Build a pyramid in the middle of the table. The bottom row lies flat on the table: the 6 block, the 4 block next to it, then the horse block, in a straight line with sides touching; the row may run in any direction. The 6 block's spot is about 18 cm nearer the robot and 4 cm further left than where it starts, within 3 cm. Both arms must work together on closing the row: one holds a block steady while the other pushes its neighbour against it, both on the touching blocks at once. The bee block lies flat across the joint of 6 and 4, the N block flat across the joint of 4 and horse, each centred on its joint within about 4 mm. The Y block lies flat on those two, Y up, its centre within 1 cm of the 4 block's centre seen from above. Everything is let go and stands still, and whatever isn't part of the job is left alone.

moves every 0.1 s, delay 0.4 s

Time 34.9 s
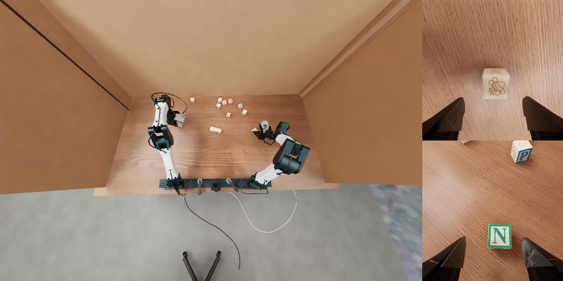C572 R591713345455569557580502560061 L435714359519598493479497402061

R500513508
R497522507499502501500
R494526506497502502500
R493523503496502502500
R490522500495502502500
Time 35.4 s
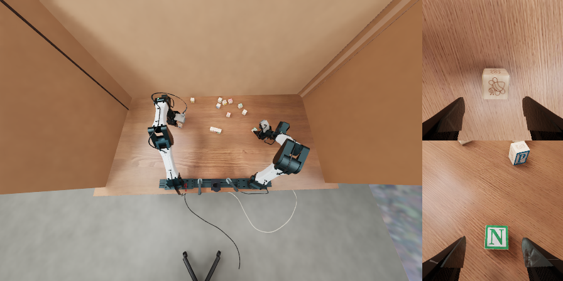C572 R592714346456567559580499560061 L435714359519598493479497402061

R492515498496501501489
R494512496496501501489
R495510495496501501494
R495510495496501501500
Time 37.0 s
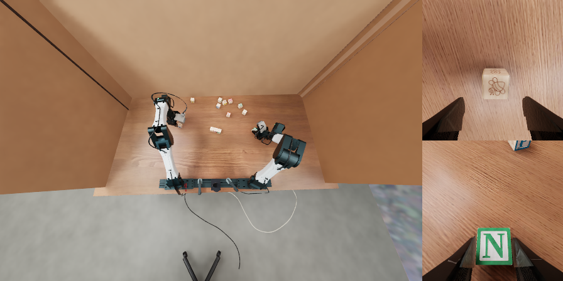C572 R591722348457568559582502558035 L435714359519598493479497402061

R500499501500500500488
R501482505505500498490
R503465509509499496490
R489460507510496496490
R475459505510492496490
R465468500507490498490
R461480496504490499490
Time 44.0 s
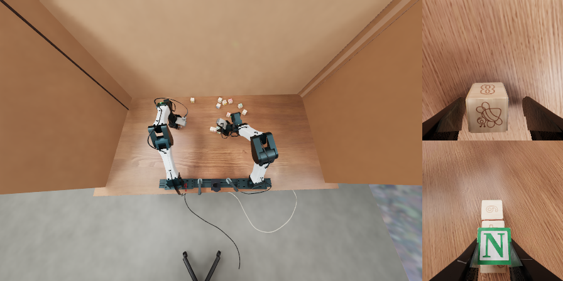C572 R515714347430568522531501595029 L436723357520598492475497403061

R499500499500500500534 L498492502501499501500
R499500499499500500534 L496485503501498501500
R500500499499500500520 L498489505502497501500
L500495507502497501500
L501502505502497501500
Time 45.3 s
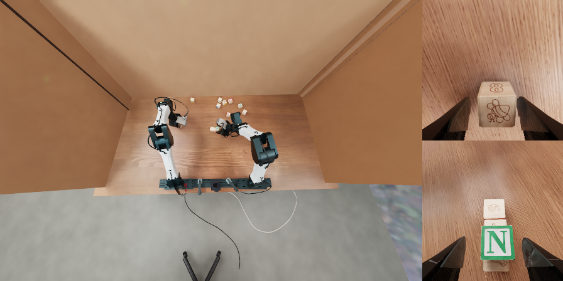C572 R515712346430569520531504595061 L437722358520598495476500403050

R517468532505512502500 L500503498
R521485537503515501500 L500503499
R523499540500517500500 L500503499
R525507543499519499500 L500503499499500500490
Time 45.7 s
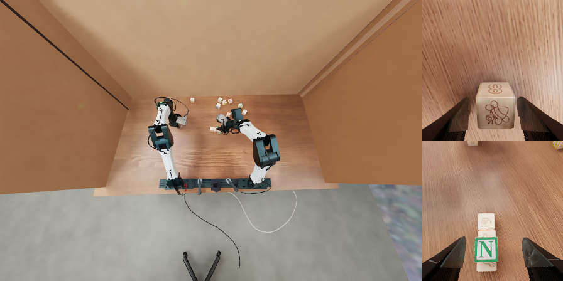C572 R515700352430566526535500594061 L437722358520598495477499403050

R527510544498520499500 L500503500500500500490
R526506542499519499500 L500503500500500500495
R527502544500520500495 L500502499
R527501545501521500495
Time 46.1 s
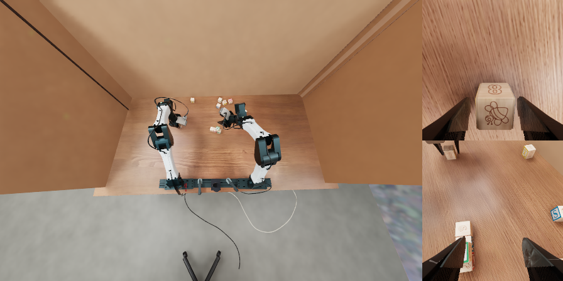C572 R519698362432565536546499589061 L437722358520598495478499403045

R527502542500520500500
R528503543500520499495
R529503545500521500495
R528502543501520499500
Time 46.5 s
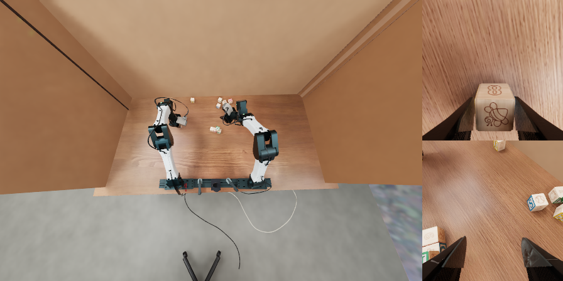C572 R525700374439564546561500579057 L437722358520598494478499403040

R530503542500521499500 L500501499499500500475
R532503544500522499500 L500501499500500500475
R530504539500520499500 L499501501500500500485
R532506539499521499492 L500501499499500500485
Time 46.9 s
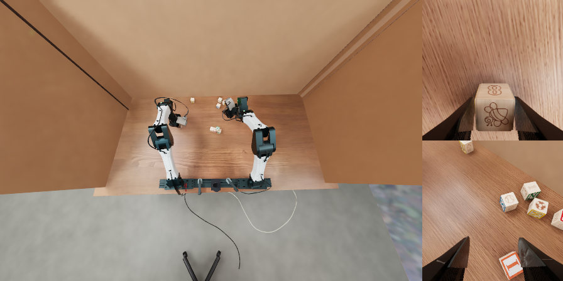C572 R532702387449565557575501566053 L437722358520598494478499403036

R533506540499522499492 L500501500500500500485
R531504539500521499500
R532509539500521499500
R531514540499522499500
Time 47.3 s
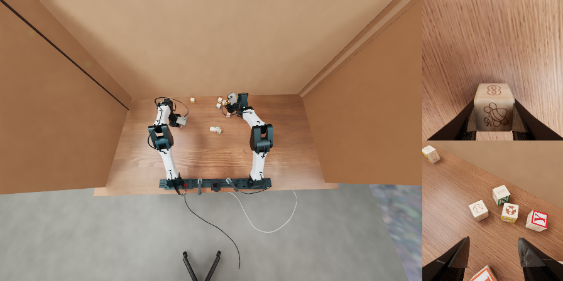C572 R536703398457564563584502555049 L437722358520598494478499403031

R528515532498519499500
R519521520497514498500 L500486503503500501490
R511523513497509498500 L500472506507500501490
R508516509498507498500 L500471507508500501490
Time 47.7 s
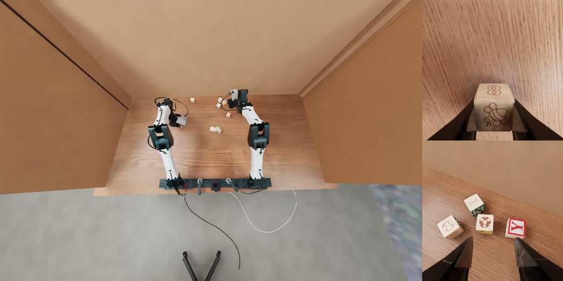C572 R542705410468565569592503540046 L437722358520598494478499403031

R507510506499505498500 L514466505508500501490
R507503504500504498500 L528466502508501500490
R507498504501503498500 L538468499507501500490
R507499504501503498500 L542473497505501499490
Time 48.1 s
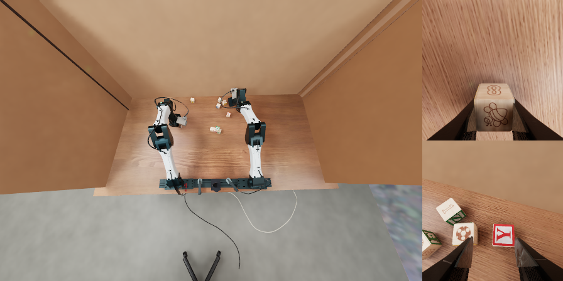C572 R544713414475568569595504531046 L437721358520598496478500403031

R507500503501503498500 L542477495504500499490
R506500503 L541480494503500498490
R504502501 L528482496503499498490
R502501501 L528482497504499498490
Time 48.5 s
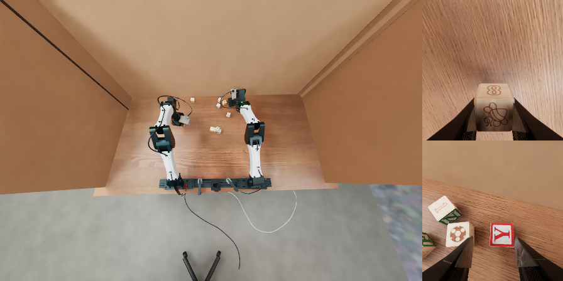C572 R545713415476568569596504529046 L449714357519598500474505403031

L531481497504499498490
L540480495503499498490
L531481497503499498490
L530480498504499498490
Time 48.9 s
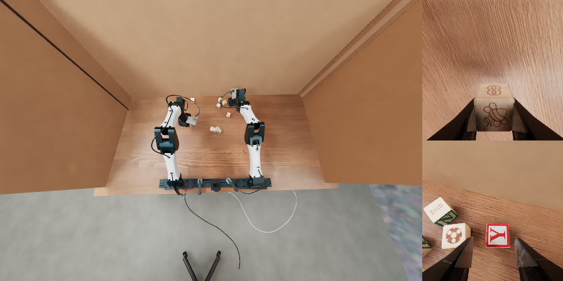C572 R546713415478568570596502528046 L459713355520598499473505404031

L532479498505499498490
L538477498505499498490
L530478498504499498490
L530482498503499498490
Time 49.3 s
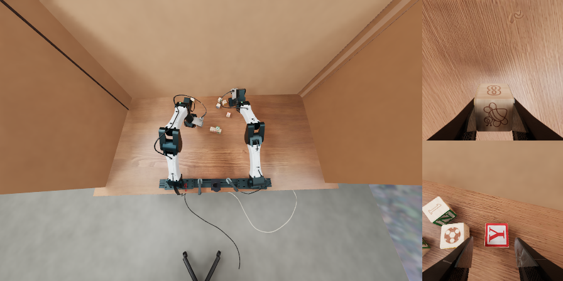C572 R546714415479568570596502527046 L470712353521598498471504404031

L533484500502499498490
L539486500
L532487503503500498490
L528492500
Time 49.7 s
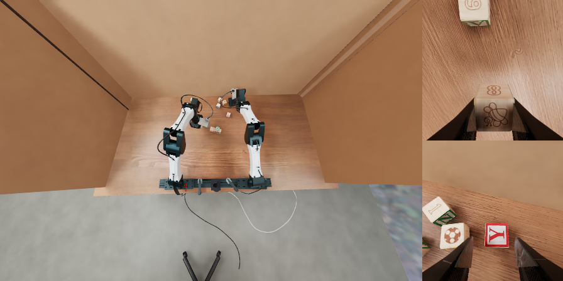C572 R546713415479568570596502527046 L482711350521598498470505405031

L525495501500499499490
L524497501
L524499500
L519500500
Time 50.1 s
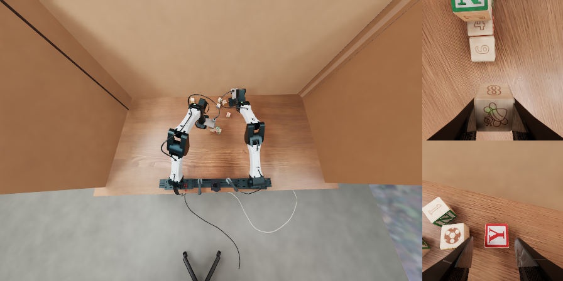C572 R546713415479568570596502527046 L493708349522597499469507405031

L514499502
L509502504499499500490
L507504505
L506507505498499501490
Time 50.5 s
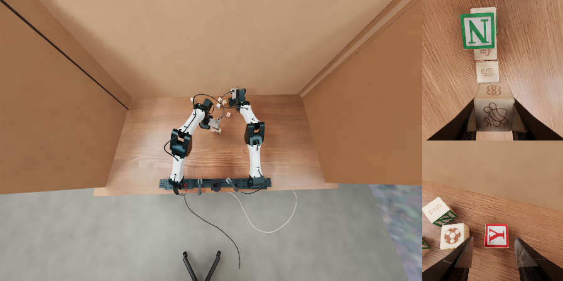C572 R546713415479568570596502527046 L500708347522597499469506405031

L506507504
L507506505499500501490
L506504505
L504502505
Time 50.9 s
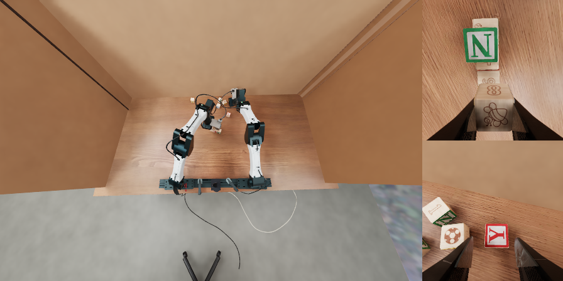C572 R546713415479568570596502527046 L501709347522598497469504405031

L503500504
L502499504
L502498504
L502499504
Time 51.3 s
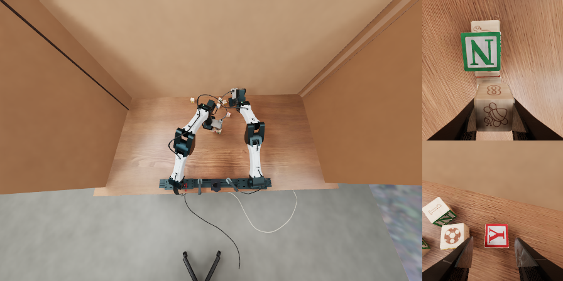C572 R546713415479568570596502527046 L502712347521598495469502405031

L502499504
L500500502
hold
hold
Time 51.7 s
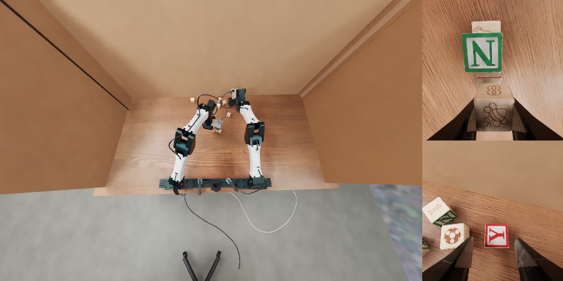C572 R546713415479568570596502527046 L503711348521598496469503405031

hold
R501506503 L503501501
R501513506 L506502501
R501517508 L509502501499500500490
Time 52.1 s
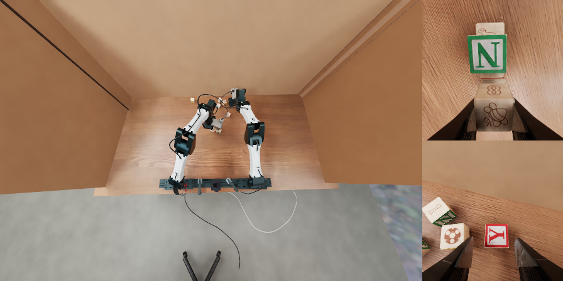C572 R546713415479568570596502527046 L503711348521598496469503405031

R502515508 L508502500
R502508509 L507502501
R502499508 L504501501
R503497507 L502500500
R503500506
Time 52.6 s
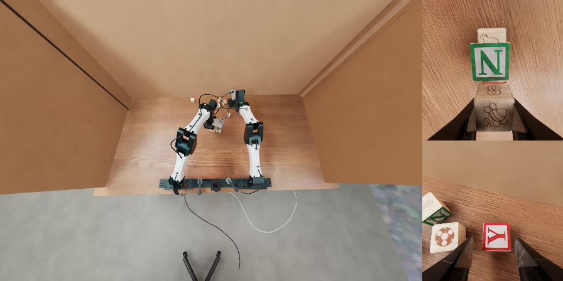C572 R546721416479569569596502527046 L505712349521598495469502405031

R504502505
R504503503
R504500502
R504497502
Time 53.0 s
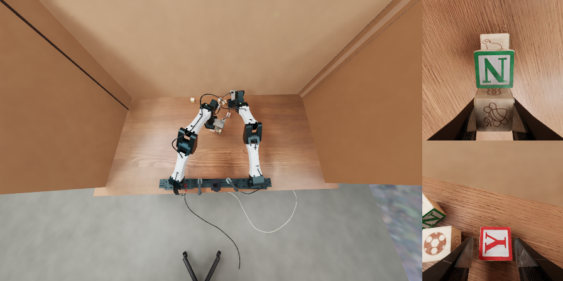C572 R546721418479568570596502527046 L506712349521598495469502405031

R504496502
R504497501 L501502499499500500490
R504498501 L502505498498499501490
R504500500 L502507498
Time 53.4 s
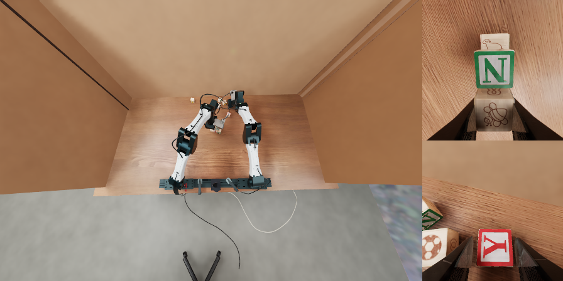C572 R546722419479568570596502527046 L506712349521598495469502405031

R503499500 L502506499
L501503500
hold
hold
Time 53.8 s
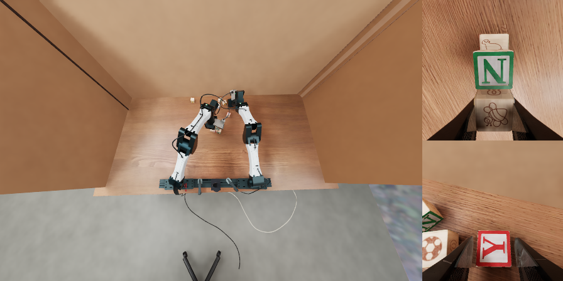C572 R546721419479568570596502527046 L506713348520598494470500405031

hold
R499500500500500501470 L500501501500500500531
R499500500500500501470 L500501501500500500531
R499500500500500500487 L500500501500500500520
R499500500500500500488
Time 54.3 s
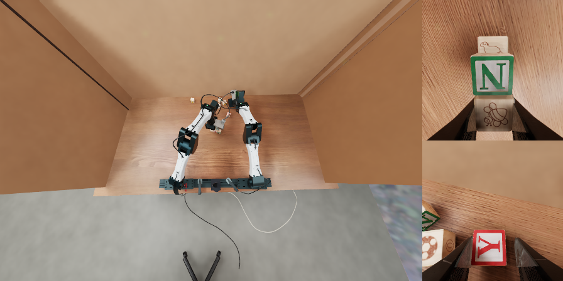C572 R547721419479568570596502527046 L507714348520598493470500405031

R499500500500500500488
R499500500500500500488
R499477500503500501490 L493485504503500498500
R499454499506500501490 L487469509507499496500
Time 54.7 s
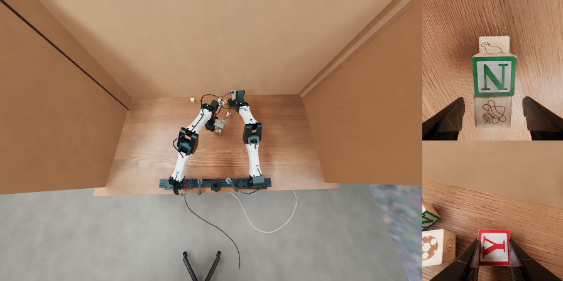C572 R547721419479568570596502527029 L507714348520598494470500405061

R496442498508499502490 L474465509507496497500
R494429498510498502490 L461463507506494497500
R492423499512497503490 L453464504505493498500
R493438499510497502490 L465473501503496498500
R489457484507493501490 L466480498501496499500
R485472470504488500490 L463484495500496500500
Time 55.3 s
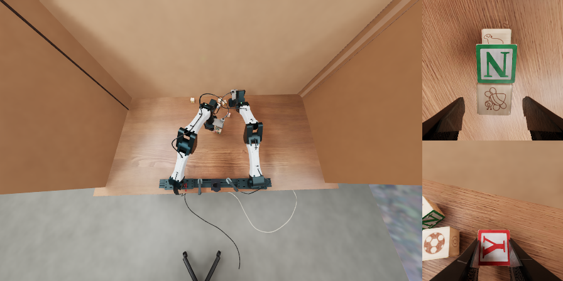C572 R546712418478565572596502528029 L500709350521598497476502403061

R481477459502485499490 L457483492499494500500
R482473469504487499490 L464481495501495500500
R481471468505486499490 L465481497502496500500
R481474463505484499490 L464483496501496500500
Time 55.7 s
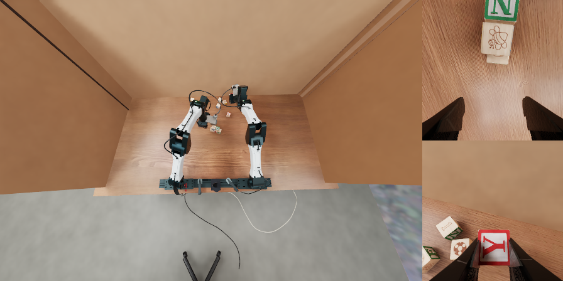C572 R544705413472562573594502534029 L489706351521598497483501402061

R479478456504482499490 L460485494500495500500
R482477468504486499490 L467486496501496500500
R481477467505485499490 L475486496
R479479462505484499490 L481487495502499500500
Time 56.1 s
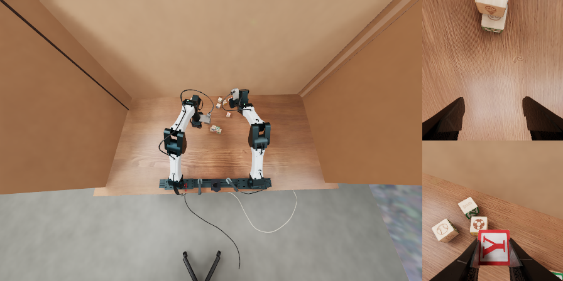C572 R542703404465563570590502543029 L479705351521598497489499401061

R476481454504481499490 L482487494
R479479467505485500490 L485487495
R480479466505485500490 L488487495
R480482461504484499490 L492486495
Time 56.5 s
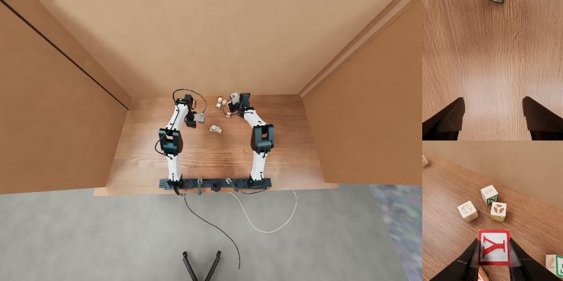C572 R538702392456563563583501556029 L470705352520598496495497400061

R478484453503482499490 L494486494
R481483464504485499490 L494486495
R481484462504485500490 L494486495
R481487458503484500490 L495488497
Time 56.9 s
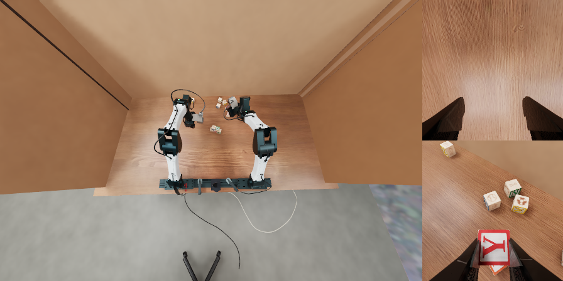C572 R534701382448564557574500567029 L468705352520598496495497400061

R479487451503481499490 L497493498
R482486463503485500490 L499499498
R482485463504485500490 L499502499
R482487458504484500490
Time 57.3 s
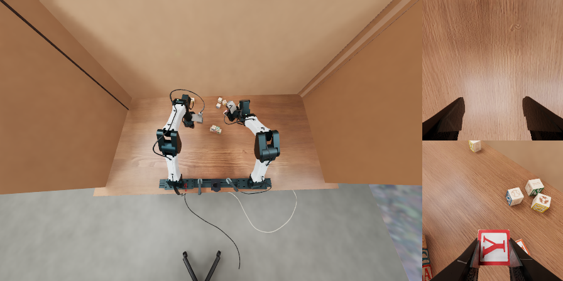C572 R529700371441564550565500576029 L467702351521598499495500400061

R480489449503481500490
R483488462504485500490
R483490466504485500490
R484494467503486500490
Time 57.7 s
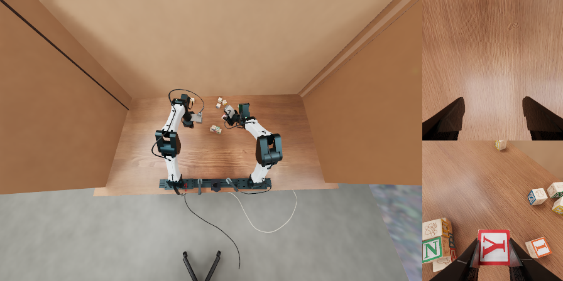C572 R526699362437565543555499583029 L467701350521598498494499400061

R484496465502486500490
R485494468502487500490
R489492476503490500490
R491495485502493501490
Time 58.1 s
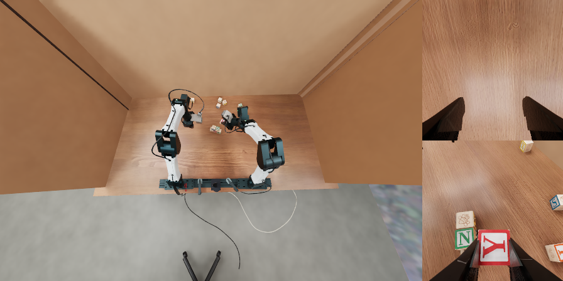C572 R521698353432565534543498590029 L467701350521598498494500400061

R492499490501495501490
R492503492499496501490
R492505493499497500490
R492507495498497500490
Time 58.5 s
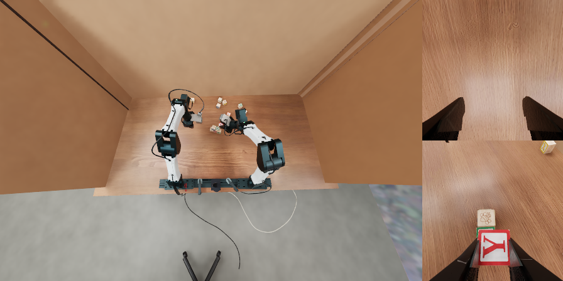C572 R518699348430565528535497594029 L467701350521598498494500400061

R492509497498497500490
R492509499498497500490
R492504499
R493499499
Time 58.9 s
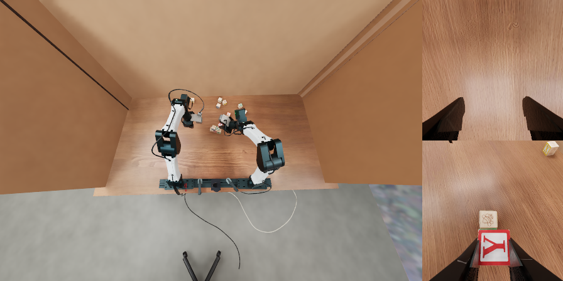C572 R518700347430566527534497594029 L467701350521598498494500400061

R493497498
R494497498
R494497497
R494498497
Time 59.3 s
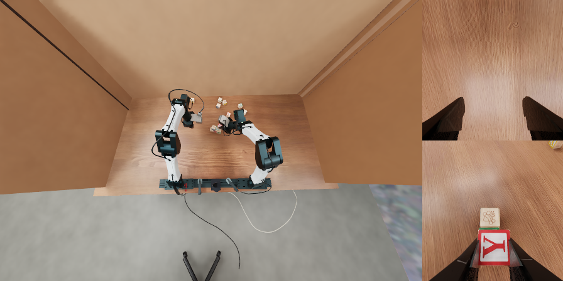C572 R517703347430567525533499594029 L467701350521598498494500400061

R495498498
R497498499
R498499499
hold
hold
